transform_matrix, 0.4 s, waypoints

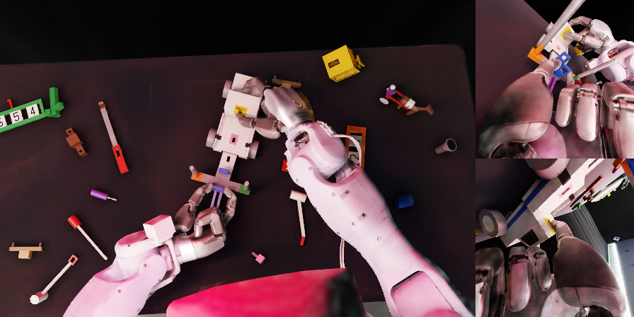R 537 -27 79, 34 63 -70, -92 38 -10, 44, tips -55 -62 201, -52 -118 202, -28 -75 101, -8 -76 93, 11 -84 84. L 361 51 73, 92 -39 2, -39 -92 0, 21, tips -46 81 194, -45 110 193, -28 79 96, -7 80 91, 12 87 82. Camera 240 24 946, 20 -2 -98, -11 -99 0
right matrix: -0.198 -0.921 0.337 0.537 -0.681 0.376 0.629 -0.027 -0.705 -0.105 -0.701 0.079; gripper: 0.044; thumb: -0.055 -0.062 0.201; index: -0.052 -0.118 0.202; middle: -0.028 -0.075 0.101; ring: -0.008 -0.076 0.093; little: 0.011 -0.084 0.084
left matrix: -0.020 -0.394 0.919 0.361 0.003 -0.919 -0.394 0.051 1.000 -0.005 0.020 0.073; gripper: 0.021; thumb: -0.046 0.081 0.194; index: -0.045 0.110 0.193; middle: -0.028 0.079 0.096; ring: -0.007 0.080 0.091; little: 0.012 0.087 0.082

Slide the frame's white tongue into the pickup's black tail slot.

right gripper: 0.000
left matrix: -0.020 -0.394 0.919 0.367 0.005 -0.919 -0.394 0.049 1.000 -0.003 0.020 0.073; gripper: 0.000; thumb: -0.046 0.080 0.194
